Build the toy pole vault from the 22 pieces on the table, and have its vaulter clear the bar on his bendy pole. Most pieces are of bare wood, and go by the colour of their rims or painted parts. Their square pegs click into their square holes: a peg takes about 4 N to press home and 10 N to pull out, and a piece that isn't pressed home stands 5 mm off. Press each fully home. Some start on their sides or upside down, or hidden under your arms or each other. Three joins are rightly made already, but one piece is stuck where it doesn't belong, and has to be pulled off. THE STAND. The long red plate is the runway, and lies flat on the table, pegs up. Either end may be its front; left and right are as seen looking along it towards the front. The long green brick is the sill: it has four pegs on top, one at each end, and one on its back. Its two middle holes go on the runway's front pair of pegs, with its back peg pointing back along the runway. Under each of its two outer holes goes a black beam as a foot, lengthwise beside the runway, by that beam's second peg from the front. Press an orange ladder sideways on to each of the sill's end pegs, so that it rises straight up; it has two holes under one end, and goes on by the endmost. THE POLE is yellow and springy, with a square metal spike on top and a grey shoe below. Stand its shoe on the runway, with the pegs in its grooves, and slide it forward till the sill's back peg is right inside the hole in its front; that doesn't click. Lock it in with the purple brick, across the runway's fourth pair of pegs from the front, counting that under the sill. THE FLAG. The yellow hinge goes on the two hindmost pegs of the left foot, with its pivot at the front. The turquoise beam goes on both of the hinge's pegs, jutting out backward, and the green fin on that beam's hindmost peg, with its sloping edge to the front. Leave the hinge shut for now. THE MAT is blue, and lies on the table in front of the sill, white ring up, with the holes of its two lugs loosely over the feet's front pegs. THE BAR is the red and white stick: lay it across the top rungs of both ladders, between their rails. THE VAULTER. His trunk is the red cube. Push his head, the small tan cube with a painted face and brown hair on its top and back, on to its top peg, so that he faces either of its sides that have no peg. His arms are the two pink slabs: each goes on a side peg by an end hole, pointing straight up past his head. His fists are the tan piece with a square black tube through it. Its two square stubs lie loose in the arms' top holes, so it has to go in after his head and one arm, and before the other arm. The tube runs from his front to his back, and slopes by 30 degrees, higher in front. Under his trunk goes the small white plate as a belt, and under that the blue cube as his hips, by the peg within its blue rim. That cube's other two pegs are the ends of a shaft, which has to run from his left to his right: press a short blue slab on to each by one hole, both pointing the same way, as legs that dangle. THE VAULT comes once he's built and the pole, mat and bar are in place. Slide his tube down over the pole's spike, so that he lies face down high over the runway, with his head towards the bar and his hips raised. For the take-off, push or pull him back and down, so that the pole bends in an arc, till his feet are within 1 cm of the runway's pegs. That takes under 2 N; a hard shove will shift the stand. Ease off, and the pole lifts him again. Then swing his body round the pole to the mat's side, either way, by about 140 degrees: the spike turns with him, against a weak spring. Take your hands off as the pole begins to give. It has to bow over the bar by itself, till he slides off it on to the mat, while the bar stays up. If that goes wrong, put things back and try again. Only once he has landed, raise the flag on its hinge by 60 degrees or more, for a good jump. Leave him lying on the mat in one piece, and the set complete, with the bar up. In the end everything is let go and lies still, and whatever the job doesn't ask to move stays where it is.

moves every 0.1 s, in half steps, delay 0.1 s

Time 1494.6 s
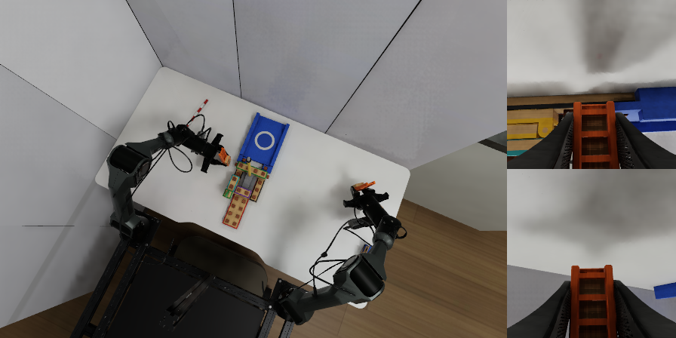C578 R599770294485571569402499479031 L474777321566572477538494593031

R351478507496454501490
R349490503497450500490
R350498500499446498490
R351508496500442497490
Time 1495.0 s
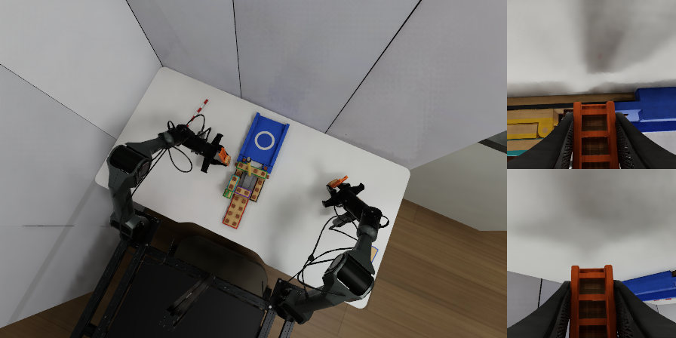C578 R574770297468573560411497455031 L474777321566572477538494593031

R355514491502440499490
R358522488504438502490
R358532485504436505490
R365542484504436507490
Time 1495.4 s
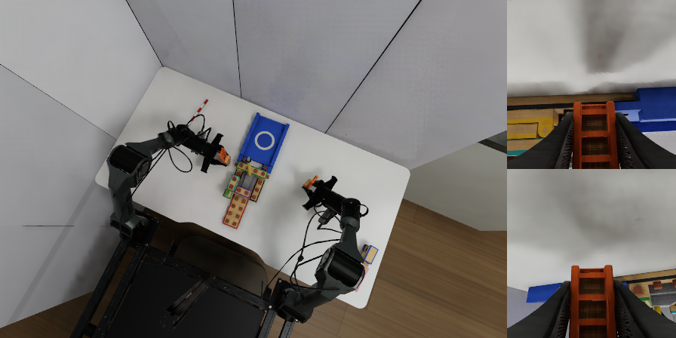C578 R550774297451573547430498428031 L474777321566572477538494593031

R371544485505440509490
R397530494505454509490
R423514508507466508490
R450494522507482505490
